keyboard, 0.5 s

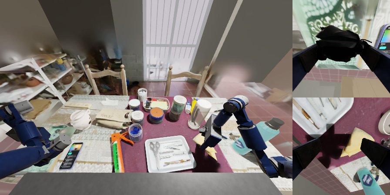R 365 587 287, 0 100 0, 50 0 87, 86. L -670 639 281, -5 100 -3, 100 5 3, 77. Base. Camera 719, 0 63 78, 100 -1 0

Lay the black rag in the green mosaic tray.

L> a20 f8 s14 i2 e1 l3 x3
